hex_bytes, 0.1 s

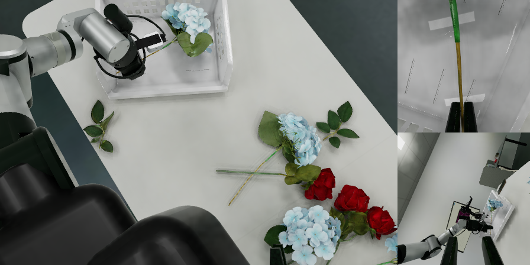R 154 895 -9, -7 -17 98, 29 94 18, 27. L -179 1112 491, 18 97 13, 40 5 -91, 3. Camera 1174, 0 97 26, 100 0 0

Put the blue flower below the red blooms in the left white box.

800800800800800800ACE7FD80C83681A7F5811FFF
